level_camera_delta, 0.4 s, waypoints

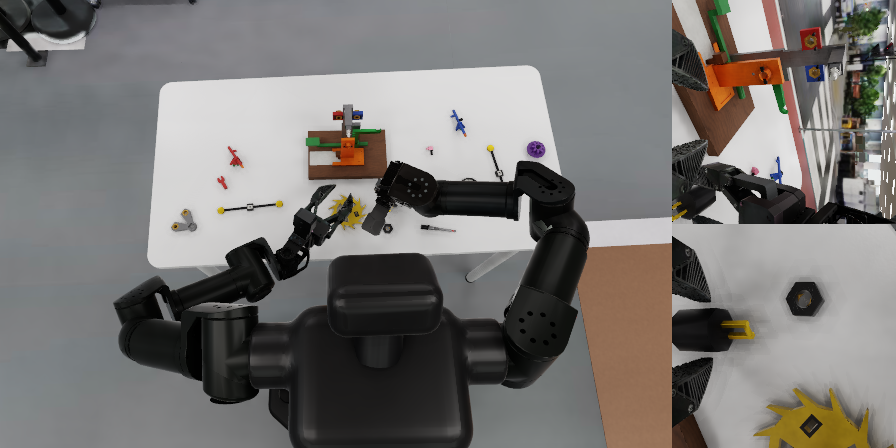R 159 1232 468, 14 97 22, -87 2 49, 50. L 6 1146 453, 53 25 81, 84 0 -54, 44. Camera 1250, -1 95 30, 100 1 0

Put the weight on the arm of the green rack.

R500500500501500501450 L500500500500500500501
